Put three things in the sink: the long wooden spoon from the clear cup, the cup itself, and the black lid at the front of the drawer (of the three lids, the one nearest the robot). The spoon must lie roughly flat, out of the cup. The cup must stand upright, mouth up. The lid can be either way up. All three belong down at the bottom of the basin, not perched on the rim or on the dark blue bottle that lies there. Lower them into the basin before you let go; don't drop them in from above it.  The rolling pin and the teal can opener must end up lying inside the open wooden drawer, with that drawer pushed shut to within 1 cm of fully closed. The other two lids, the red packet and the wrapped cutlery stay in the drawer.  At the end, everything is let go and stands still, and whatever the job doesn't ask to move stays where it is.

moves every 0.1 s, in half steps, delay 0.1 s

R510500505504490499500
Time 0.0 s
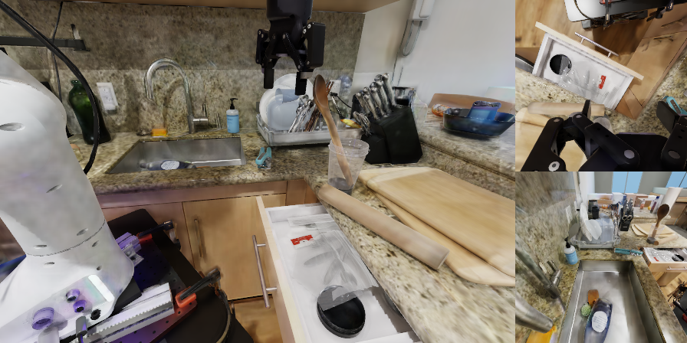C527 R513512358499600502443497582088e406435305

R516500509508480500500
R534500517518460500495
R551500527527446500495
R566498535533436500492
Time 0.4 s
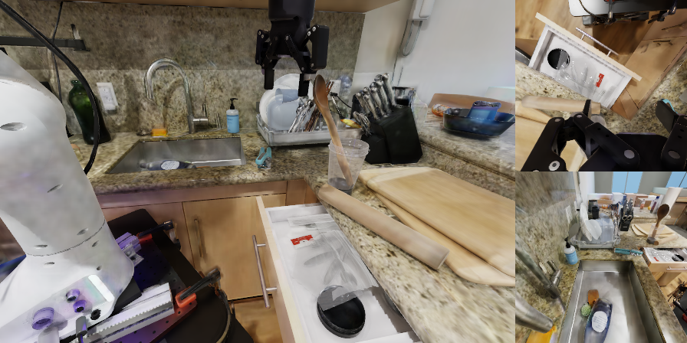C527 R515512359498600506434495575085e407435305

R573496539534430499500
R577496541534428499492
R578496543534426499500
R581494543533424498493
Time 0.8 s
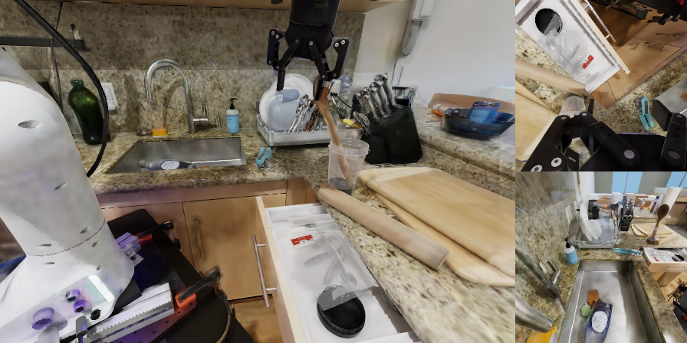C527 R522513363493598521413484546077e415434306

R580494541533424498500
R579494540531424499492
R577492538533424500500
R580492538531422499491
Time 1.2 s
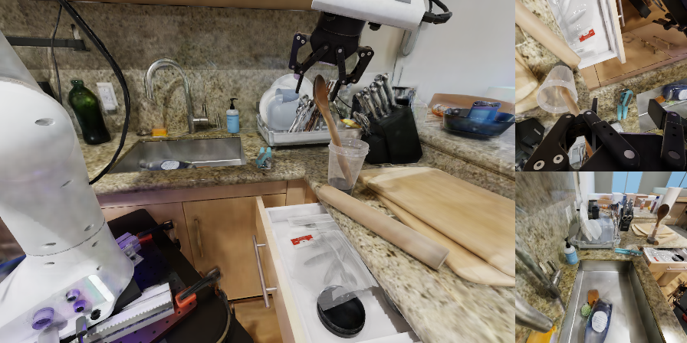C527 R532513368484593534402480508068e428434314

R581494540531422499495
R586498542530422497491
R588502545530422497495
R594508545530420497494
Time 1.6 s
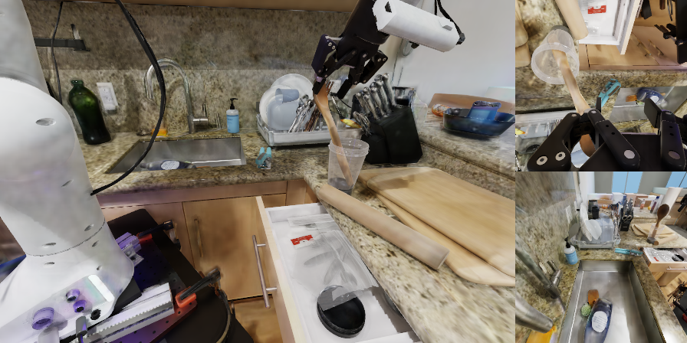C527 R540512373471586541407483469059e443437328

R597512545530420497500
R602522557530422497500
R605532567528424499500
R593534562524436500500
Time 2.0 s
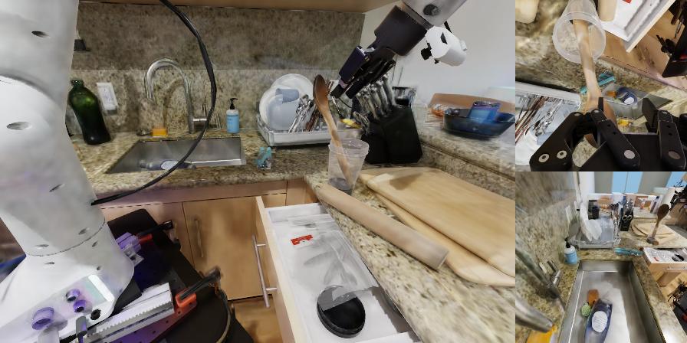C527 R551514380456580541424492435056e463450340

R582532553520448498500
R563512535512464495500
R543490521507476493500
R522478510503484495500
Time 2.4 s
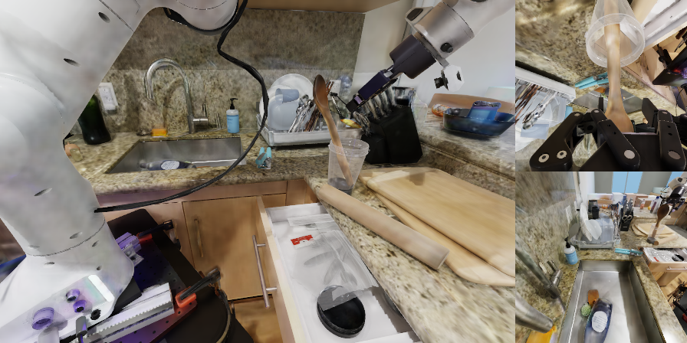C527 R561522387447576537440497420056e482468343

R511476503504490496500
R505480503503494497500
R504486502
R501490501
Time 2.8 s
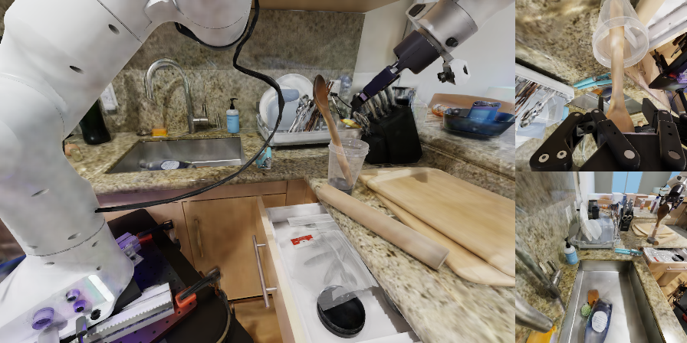C527 R562520388447577535444498417056e486473342

R501496501
hold
hold
hold
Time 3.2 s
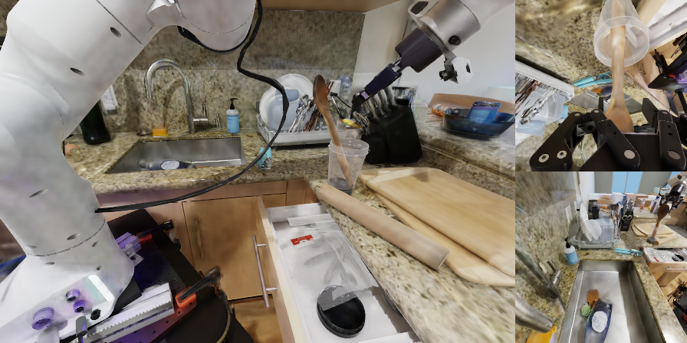C527 R563519388446577535445499417056e487474342

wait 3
R481516509
R465532518
R446556530
R430572533
R429570523
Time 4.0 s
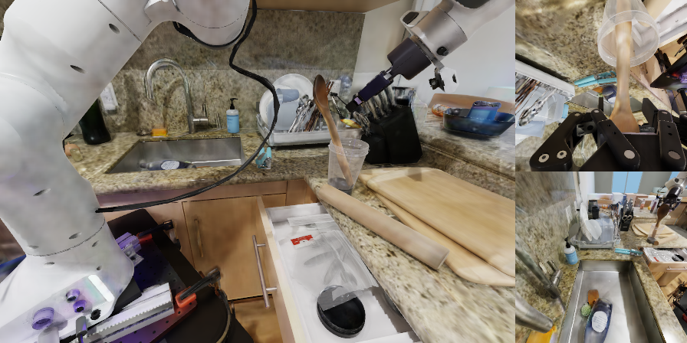C527 R560524392445576536445500417056e484472344

R431560513
R442548501
R451538493
R464526487
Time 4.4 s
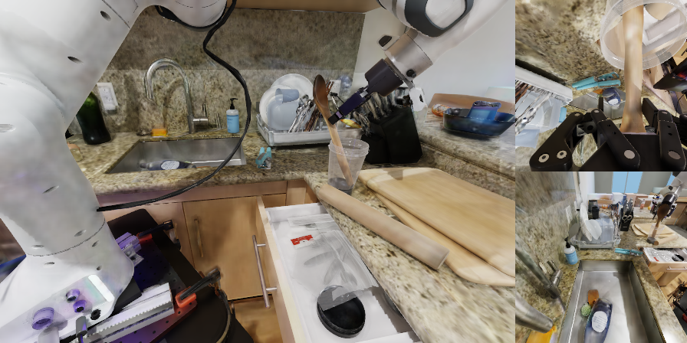C527 R553533398445575536445499416056e477465349

R474514483
R483508481497500494500
R487506479497500494500
R488506481496500493460
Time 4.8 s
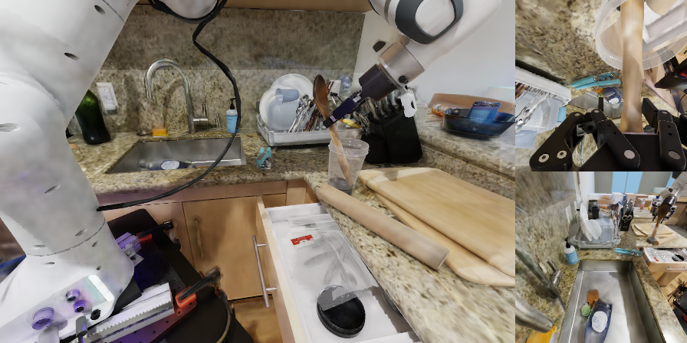C527 R551534398444574537444500417056e475463349

R490506482496500493460
R488506487496500496460
R488506489499500499460
R491508492499500501469
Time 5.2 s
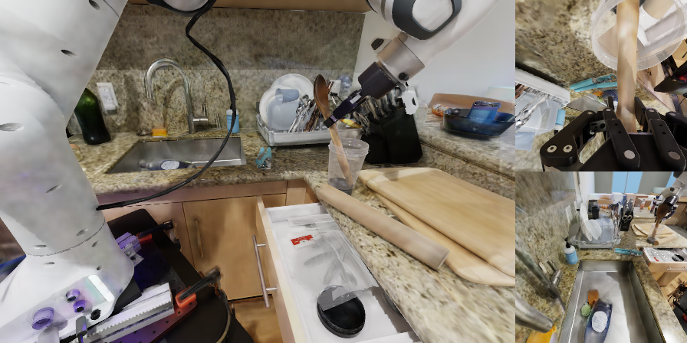C527 R550534396447577536445501417029e473460349

R496510496500500503474
R497510497500500503475
R500508500499500501475
R500508500
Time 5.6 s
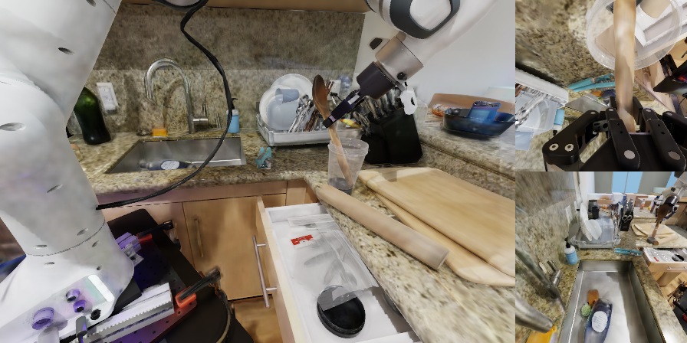C527 R549534396447577536445501417026e472459348

R500508500
R500508500
R500508500
R500508500
R500508500
R500508500
R500508500
R500508500
R500508500
R500508500
R500508500
R499482501
R499458501
R496406504
R493354507
R491310508
R493288507
R461310513495496494490
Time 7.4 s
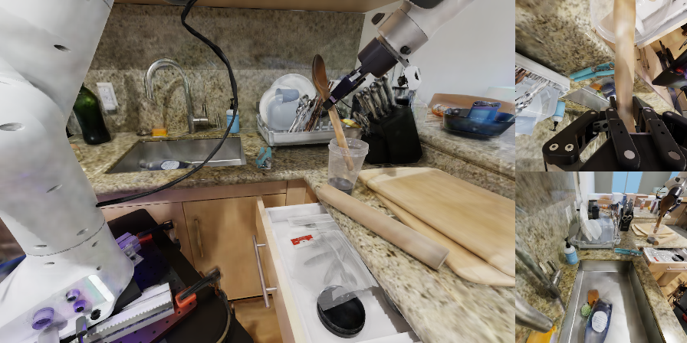C527 R548518397447577536445501416026e469456347

R429344526492492485490
R384414542486486475490
R348468555483480469490
R324508564484480464490
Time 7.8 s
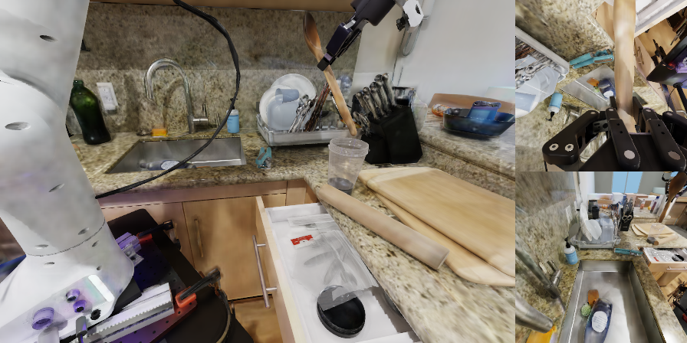C527 R540499400452583529450502414026e461449344

R308528562485480462490
R305534551488480463490
R305534543488482463490
R314536538491482463490
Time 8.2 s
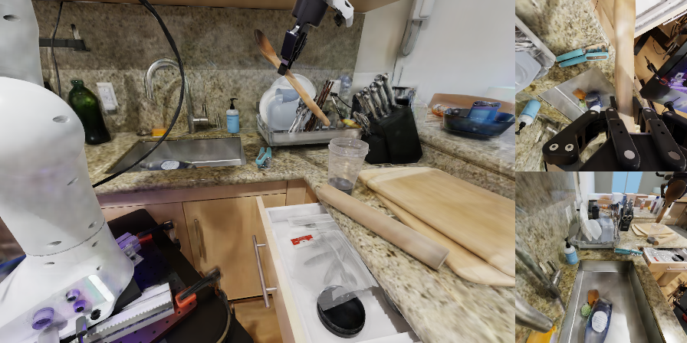C527 R515504411467593514463500407026e439437336

R324538537492484461490
R335546538494486460490
R345550540495486461490
R353558540496486463490
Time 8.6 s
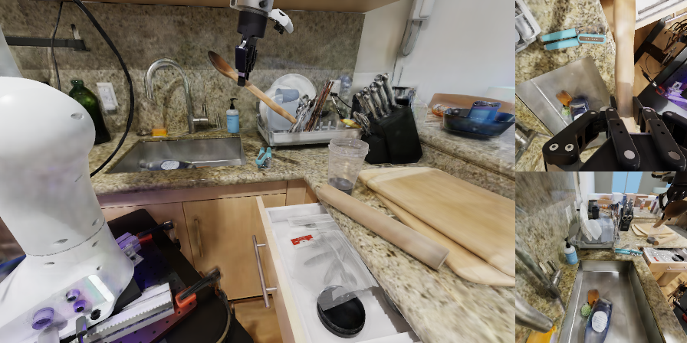C527 R487513419483598503476499403026e425433323

R360562542498486464490
R369570545500488467490
R373574547502488469490
R378578550504488472490
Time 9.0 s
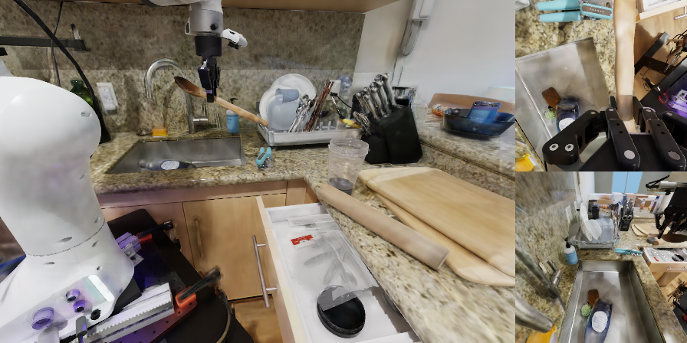C527 R463526425500600499488499401026e418432318

R382582552506488473490
R384584556507488475490
R385588563506490476490
R383590567506490476490
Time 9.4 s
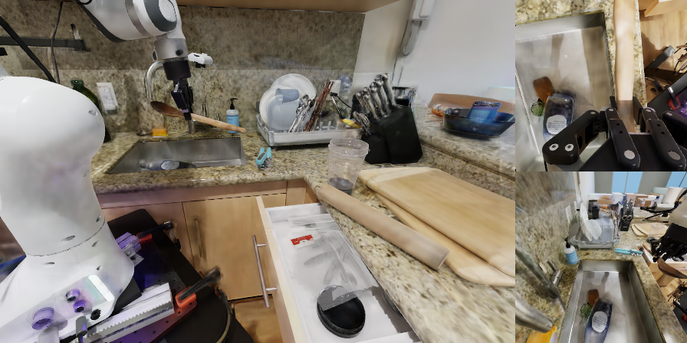C527 R442541430513599500500500400026e415433320

R381594574504490478490
R381600577504490480490
R384608580505490482490
R396624579504492486490
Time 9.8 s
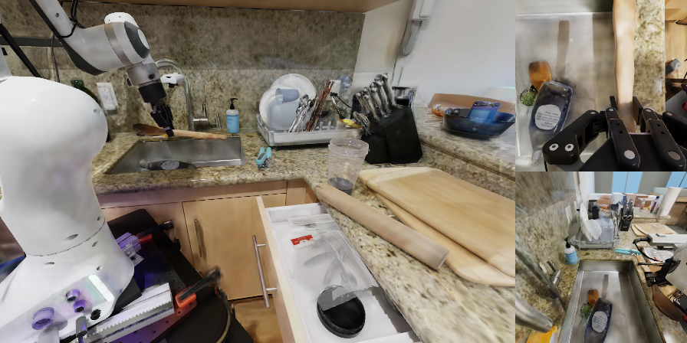C527 R423557434527596502512499401026e414433331

R408636580503496489490
R432652577505502493490
R451666574504506496490
R474678567504510502490
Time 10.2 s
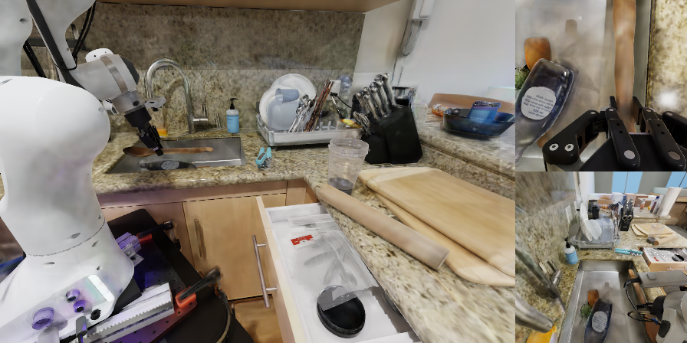C527 R409577438534594505521498402026e416438350

R491684562504512502490
R502674560505514503490
R507660558507514502490
R507624558507514502490
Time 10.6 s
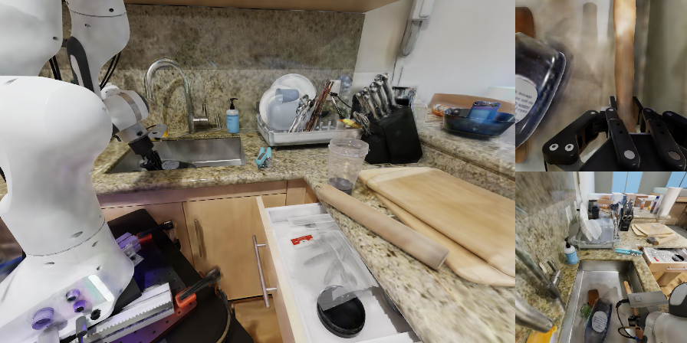C527 R406603439533594505522497402026e418450371

R509600549506514500490
R507576547507512499490
R510556553509512498490
R511536552509512498490
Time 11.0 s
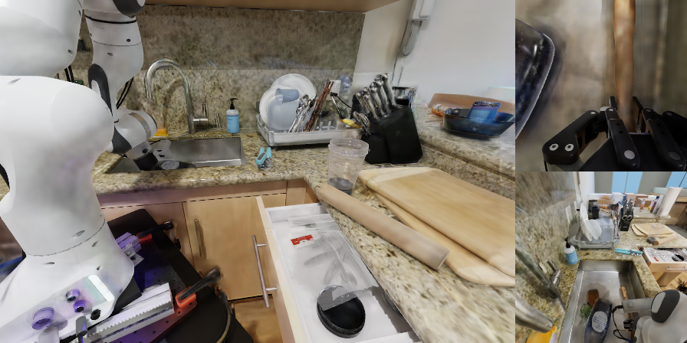C527 R406618439533594503521496402026e418460382

R513518553509512498490
R513506553510512499490
R514500552511512498490
R514498549511512498490
